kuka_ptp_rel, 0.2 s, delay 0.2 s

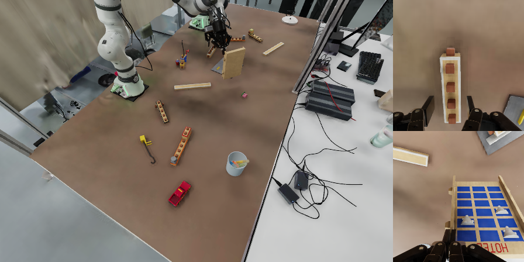R joints 23 12 26 -115 -49 119 -65, 496 -175 242, 47 -34 -82, 61 79 3, 5. L joints -44 9 -12 -150 -16 166 -136, 268 141 66, 1 -17 -99, 99 10 0, 50. Camera 850 -1135 850, -29 50 -82, 87 49 -1

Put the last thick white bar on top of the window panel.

R: PTP_REL {A1 0.42, A2 0.48, A3 0.68, A4 0.31, A5 -0.99, A6 1.81, A7 -2.30}
R: GRIP(0.3)
L: GRIP(49.8)
